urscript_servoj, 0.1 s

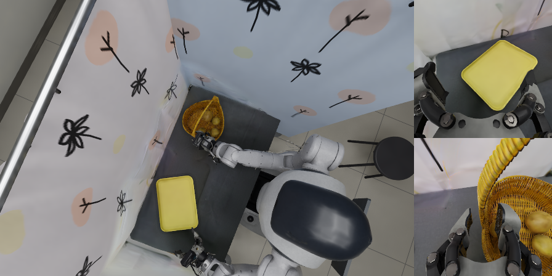R joints -86 -95 72 -104 -102 22 40, 503 -135 141, 88 -10 -46, -11 -99 0, 39. L joints 117 -86 -123 -124 65 -40 -21, 352 354 209, 93 -24 -29, -26 -97 -1, 121. Camera 393 -28 1371, 4 -10 -99, -92 -40 0
servoj([-1.5010, -1.6645, 1.2566, -1.8196, -1.7838, 0.3921, 0.6902]) # right
rq_move(173) # right
servoj([2.0417, -1.5035, -2.1429, -2.1586, 1.1411, -0.6932, -0.3612]) # left
rq_move(0) # left

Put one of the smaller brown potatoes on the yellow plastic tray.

servoj([-1.5008, -1.6649, 1.2566, -1.8186, -1.7838, 0.3915, 0.6899]) # right
rq_move(185) # right
